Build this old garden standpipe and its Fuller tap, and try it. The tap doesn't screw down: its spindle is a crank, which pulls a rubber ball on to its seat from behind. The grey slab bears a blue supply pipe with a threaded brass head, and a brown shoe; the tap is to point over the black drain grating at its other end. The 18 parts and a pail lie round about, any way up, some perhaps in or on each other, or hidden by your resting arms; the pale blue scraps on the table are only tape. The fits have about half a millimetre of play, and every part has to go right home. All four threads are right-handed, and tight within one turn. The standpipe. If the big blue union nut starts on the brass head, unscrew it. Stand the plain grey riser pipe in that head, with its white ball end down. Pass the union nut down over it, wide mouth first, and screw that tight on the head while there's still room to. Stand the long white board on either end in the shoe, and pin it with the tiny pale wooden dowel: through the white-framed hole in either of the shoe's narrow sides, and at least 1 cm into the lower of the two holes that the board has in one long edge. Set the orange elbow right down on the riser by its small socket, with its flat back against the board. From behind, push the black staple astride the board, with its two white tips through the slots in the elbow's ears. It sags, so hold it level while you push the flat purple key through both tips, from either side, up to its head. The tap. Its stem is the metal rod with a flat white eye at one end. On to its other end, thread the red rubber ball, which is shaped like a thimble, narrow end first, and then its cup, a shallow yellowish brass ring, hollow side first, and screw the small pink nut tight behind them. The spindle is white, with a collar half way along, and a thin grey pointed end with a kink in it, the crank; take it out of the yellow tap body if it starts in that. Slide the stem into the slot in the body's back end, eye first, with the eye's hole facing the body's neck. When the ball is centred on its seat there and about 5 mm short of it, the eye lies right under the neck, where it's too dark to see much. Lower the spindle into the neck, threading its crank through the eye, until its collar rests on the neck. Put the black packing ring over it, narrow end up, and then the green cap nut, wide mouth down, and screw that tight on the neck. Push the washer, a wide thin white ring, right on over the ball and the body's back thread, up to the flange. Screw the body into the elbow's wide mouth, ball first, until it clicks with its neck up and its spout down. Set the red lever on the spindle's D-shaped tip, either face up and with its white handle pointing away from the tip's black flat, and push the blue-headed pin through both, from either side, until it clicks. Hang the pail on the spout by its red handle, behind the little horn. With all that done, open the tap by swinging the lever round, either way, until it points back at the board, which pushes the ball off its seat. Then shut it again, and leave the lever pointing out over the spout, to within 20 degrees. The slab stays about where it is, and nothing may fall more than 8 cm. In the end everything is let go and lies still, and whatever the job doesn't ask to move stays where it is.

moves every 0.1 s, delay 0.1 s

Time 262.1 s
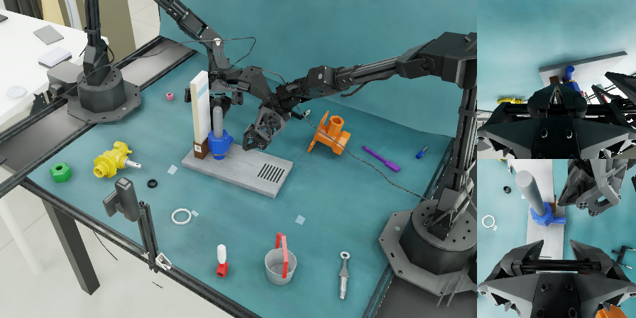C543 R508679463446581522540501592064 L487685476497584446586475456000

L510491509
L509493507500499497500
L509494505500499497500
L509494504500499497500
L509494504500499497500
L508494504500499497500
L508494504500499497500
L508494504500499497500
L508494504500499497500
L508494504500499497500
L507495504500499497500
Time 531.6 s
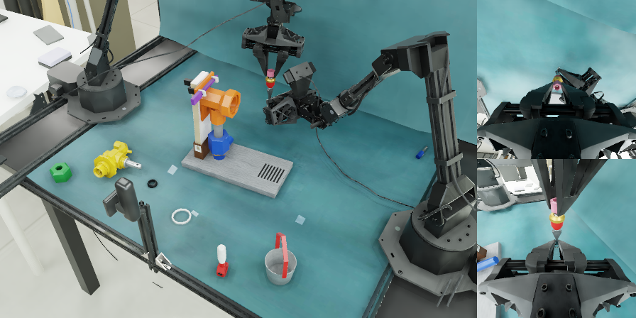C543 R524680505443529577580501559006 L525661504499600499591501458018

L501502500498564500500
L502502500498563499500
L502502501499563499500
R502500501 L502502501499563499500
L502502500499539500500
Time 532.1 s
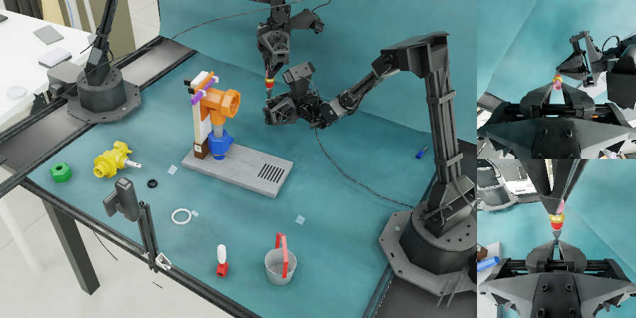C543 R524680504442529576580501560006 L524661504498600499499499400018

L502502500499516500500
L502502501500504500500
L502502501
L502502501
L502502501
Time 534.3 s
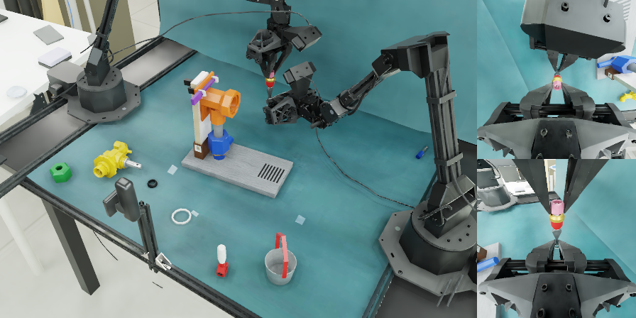C543 R524680505443529577580501559006 L525662504498600499430498429018

L501502499
L501502500
L501502499
L501502499
hold
L501502499
L501502499
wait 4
L500501500
L501502500
L500502500499517500500
L500502500499535500500
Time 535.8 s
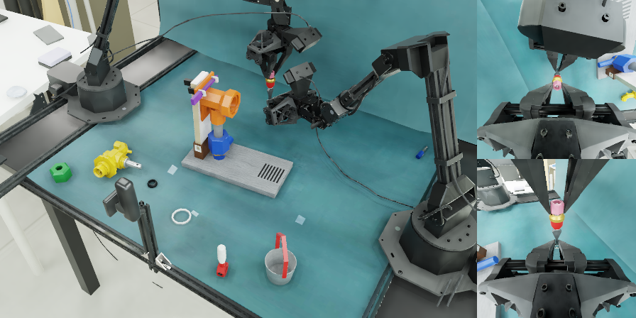C543 R524680505443529577581501559006 L525662504498600499427498432018

L500502500498545500500
L500502500498547499500
L500502500499529500500
L499502500499511500500
hold
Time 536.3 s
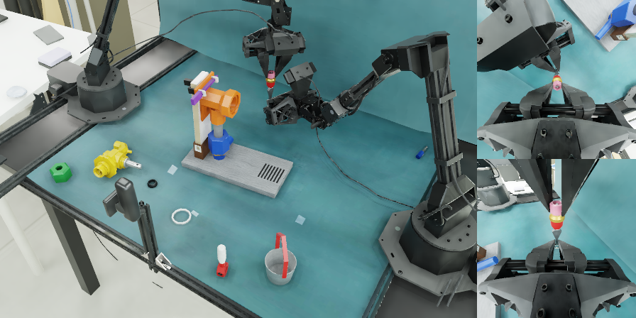C543 R525680505443529577581502559006 L525662504498600499401498484018

hold
hold
hold
hold
hold
R499498501
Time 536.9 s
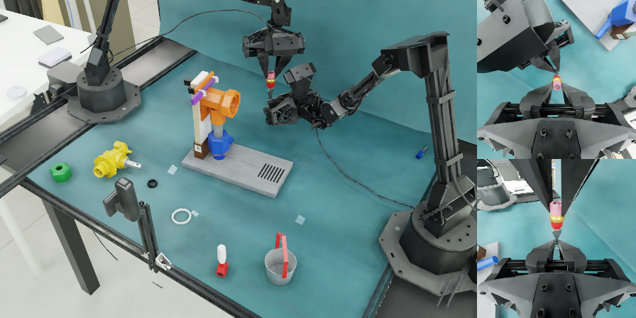C543 R525680505443530577581501559006 L525663504498600499401497484018

R499498501
R499498501
hold
R499497501
R500497501
R500498501
R500498501 L501500501
R500498501 L501501501
R500498501 L500501500500518499500
L500501500500536499500
R500498501 L500501500499545500500
R500498501 L500501499499547500500
R500498501 L500501499500529500500
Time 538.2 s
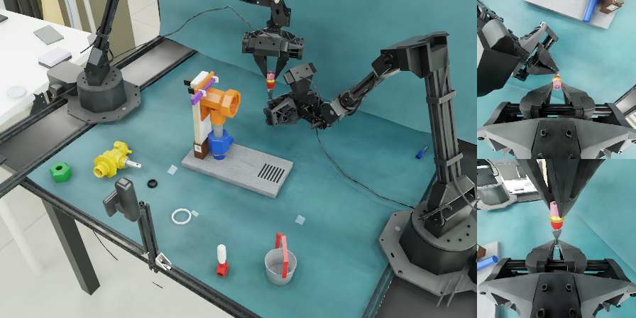C543 R525681505443530577581502559006 L525663504498600499407498536018

R499498500 L500501500500511500500
hold
hold
hold
hold
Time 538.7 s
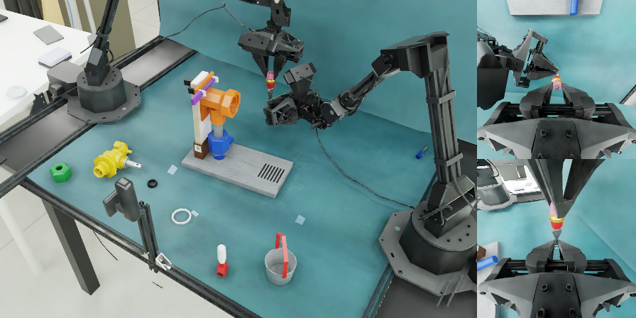C543 R525681505443530577581502559006 L525663504498600499411498545018

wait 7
L500502499
L500503499
L500503500500518500500
L500503500500536500500
R499498500 L499503499499545500500
R499498500 L499503499499547500500
R499498500 L499502500499529500500
R499498500 L498502500500512501500
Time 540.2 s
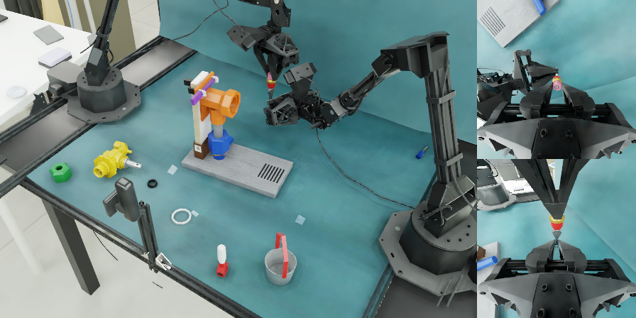C543 R525681505443530577581502559006 L525664504498600499449500586018

L498502500
L499502500
L498502500
L498502500
L499502500
L498502500
L498502500
R499498500 L498502500
L499502500
R499498500 L499502500
L498502500
L498503500
L499503500
L499503500500515500500
L499503500500530500500
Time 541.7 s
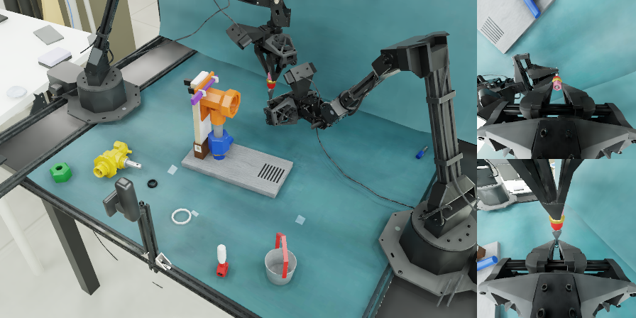C543 R525681505443530577581502559006 L525664504498600499459500591018

L499503500499539500500
L498503500499541500500
L499503501500526500500
L499502501500510501500
L499502501
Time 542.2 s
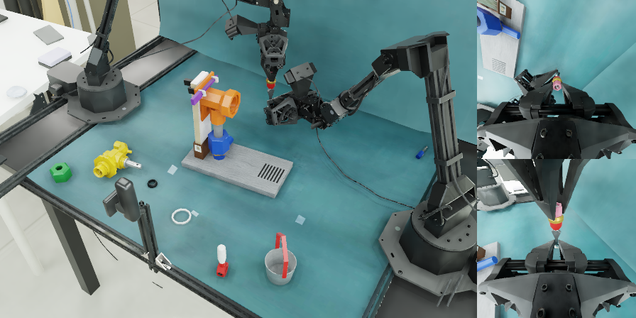C543 R525681505444530577581502559007 L525664504498600499504501600019

L499503500
L500503500
L500502500
L500503500
L500503500
L500503501
L500503500
L500503500
L500503501
L500503500
L500503500
L500502501
L500502500
L499502500
hold
L500502500
L500502500500500500516
L500502500500500500516
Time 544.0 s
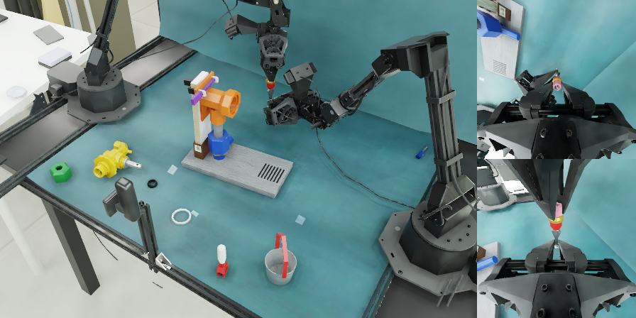C543 R524680505443529577581502559007 L525664504497600499506501600023

L500501500500500500510
R504510499497501499494
R505512500497501498494 L500498501
R505511500497501498494 L500497501
R505511500497501499494 L500497501
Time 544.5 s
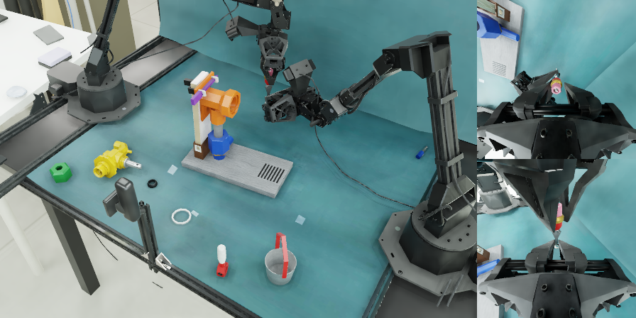C543 R523677505442527577580502560007 L525665504497600499507501600033

R505511500497501499494 L500497500
R505510500498501499494 L500497500
R505510500497501499494 L500497500
R505510500497501499494 L500498500
R505510501497502499494 L500497500
R506510501497502499494 L500498500
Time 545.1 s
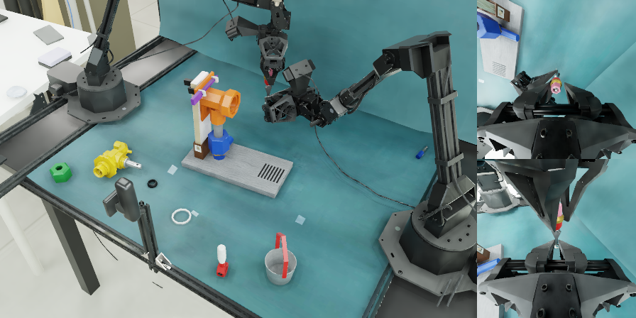C543 R523678505442528577580501560007 L525665504497600499507501600033

R505510500498501499494 L500497500
R505510500 L500497500
R505510500 L500497500
R505510500497502499494 L500497500
R505511500497502499494 L500497500
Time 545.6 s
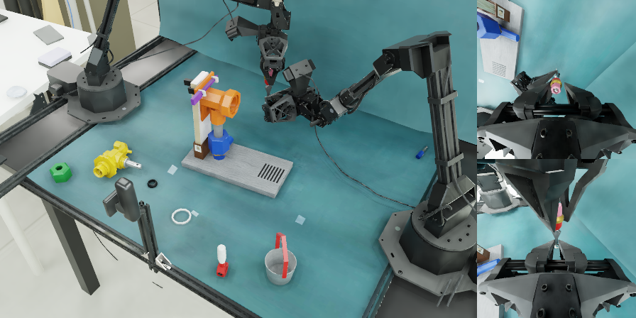C543 R523678505442527577580501560007 L524665504497600499507501600033

R505511500497501499494 L501497500
R504511499497501498494 L500497500
R504511500498501498494 L501497500
R504510500 L500497500
R504510499 L501497500
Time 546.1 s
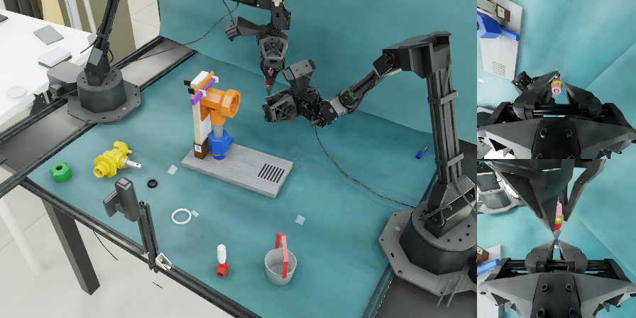C543 R524678505443528577581501559007 L524665504497600499506501600033

R504510499 L501497500
R504510499 L501486500
R504510499 L501476501
R504510499 L501471500
R504510499 L501471499
R506511498492501494494 L490469497500501497500
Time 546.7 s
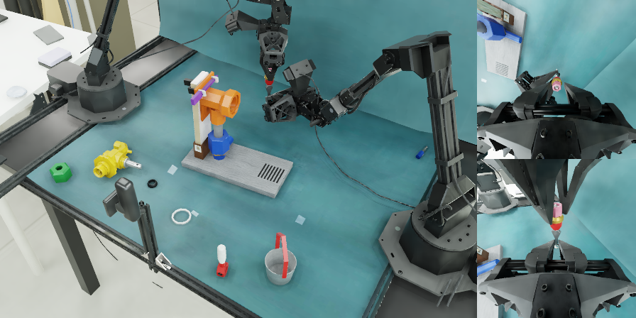C543 R524678505443527577581502559007 L524661504495600499506501600033

R508511497488502489494 L479466494500502497500
R506505498490501491494 L481473494500502497500
R504496500492501493494 L475484490499503498500
R502494501492501493494 L468490489499503499500
R503493501492501493494 L466491489500503499500
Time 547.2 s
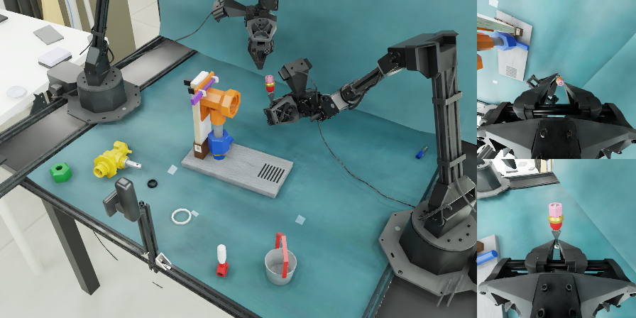C543 R526683503449548571581499558007 L514652502497600500509501600033

R503493500491501492494 L470492490500503499500
R503493500490501491494 L473494490
R503493499487502489494 L474495491499503499500
R504494498485501487494 L473495491
R504494498485500486494 L474496492499503499500
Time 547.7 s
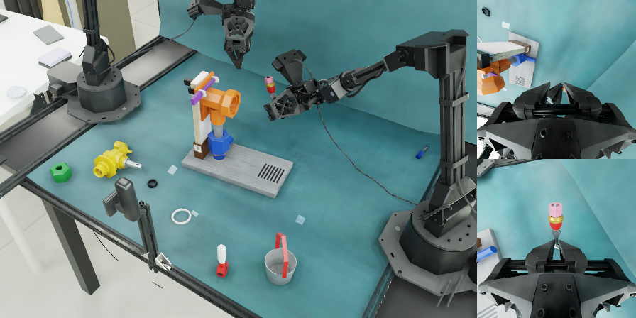C543 R529685502459566563582497557007 L503649499497600499512501599033

R502494497483501488494 L474496491
R501493497483502491494 L470496489500503500500
R503494498485501491494 L464496488500503500500
R503497499488501492494 L466497489500504500500
R504502498487501490494 L469498490500503500500
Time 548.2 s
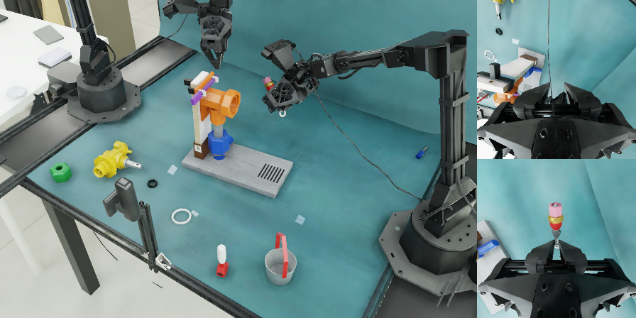C543 R531683500474586543582497557007 L487647495499600499517501599033

R505502498485501488494 L471499490500503500500
R506502498482501488494 L471501488
R507502498481502488494 L472502488499503500500
R507501498483501489494 L469505484499504501500
R507500499485501490494 L466507482500504501500
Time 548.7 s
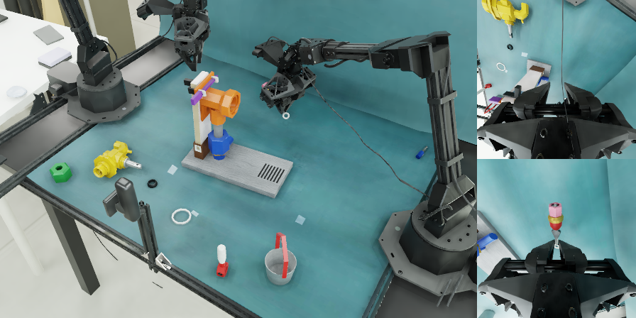C543 R532685498488597521582497558007 L476646491499600499520501598033

R507500500487501491494 L469508482500503501500
R507501500486501491494 L475509483500503501500
R507501499483501490494 L478511484
R508504499483501490494 L478514482500503501500
R507505499485501491494 L476516479500504501500
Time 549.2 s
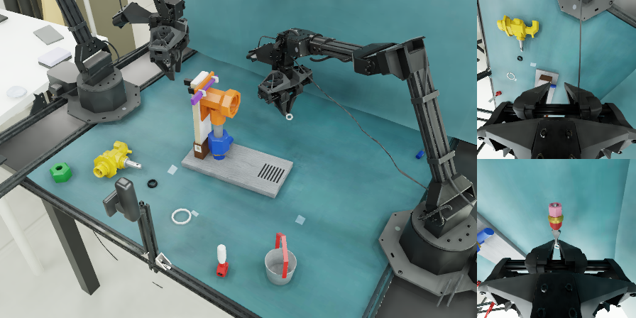C543 R534686496504600496581499558007 L462649483500600498524502597033

R505506500491500495494 L476520476500504501500
R504507501496501498494 L476523473500504501500
R504507502 L476525472501504501500
R503505502 L484518481501503501500
R503502502 L486520481501503502500
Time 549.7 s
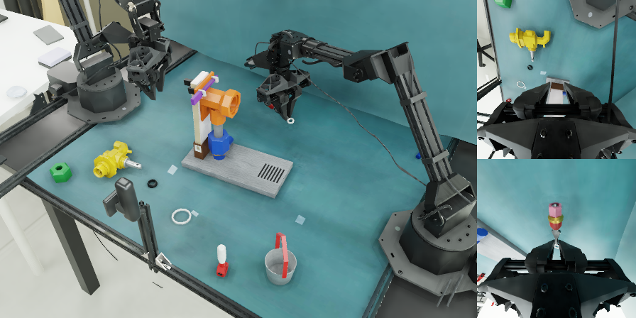C543 R535690496508599489581500558007 L452656473501600497530503595033

R504501501 L485525478501502502500
R504500501 L486523479501503502500
R504500501 L485522480502504502500
R504500501 L486523481502502502500
R504500501 L485524479502503502500
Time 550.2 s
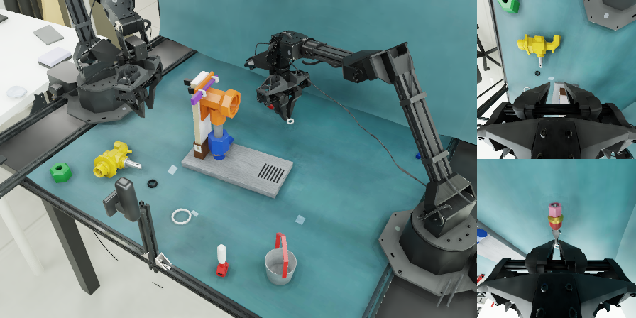C543 R535690496508599489581500558007 L447663465500600496532504595033

R504500501 L484524480502503502500
R503499501 L484525479502503501500
L484526480501503501500
L485525482502503501500
L489520487502502501500
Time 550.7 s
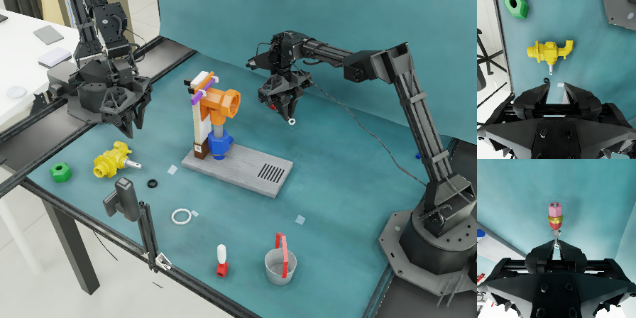C543 R536690496508599488582500558007 L440671455500600496536504593033

L491519491
L494519493
L495518495
L496514497
L496513499
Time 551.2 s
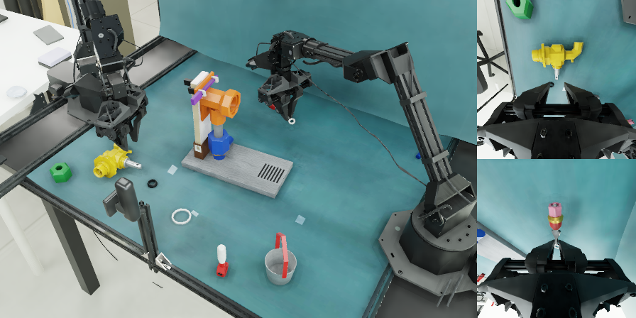C543 R536690496508599488582500558007 L438676452500600496537504593033

L497514499
L497515500
L498515500
L498514500
L498511500
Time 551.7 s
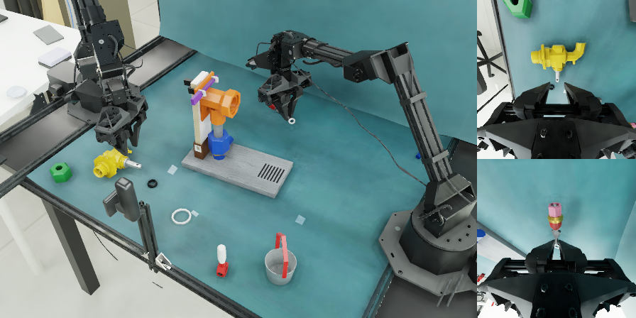C543 R536690496508599488582500558007 L438680452500600496537504593033

L498508501
L498507501
L498507501
L498507501
L498507501
L498506501
L497507501
L498504500
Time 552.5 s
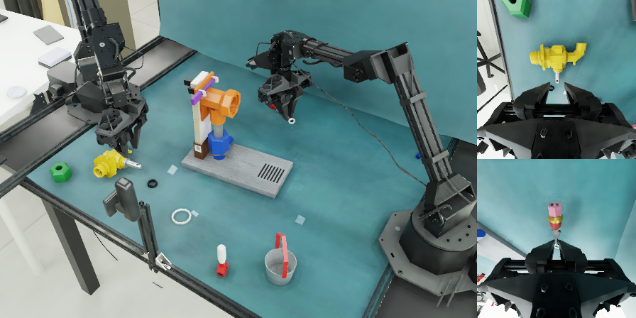C543 R536690497508599488582500558007 L438681452500600496537503593033

L498504500
L498504500
L499504500
L499504500
L499504501
L499503501
L499503501
L498504500
L498504500
L499503501
L499503501
R500505499 L499504501
R500508500 L498504500
R500510500 L498503500
R502510499 L498503500
R501511498 L499503501
R502512498 L499503501
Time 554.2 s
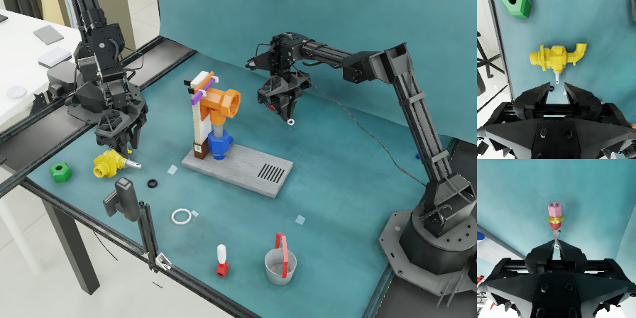C543 R535692497507599489582500558007 L438681452500600496537503593033

R502513497 L499504501
R503512497 L498503500
R502510497499500499516 L498504500
R502507497499500499516 L498504500
R503506496498500499512 L499503501
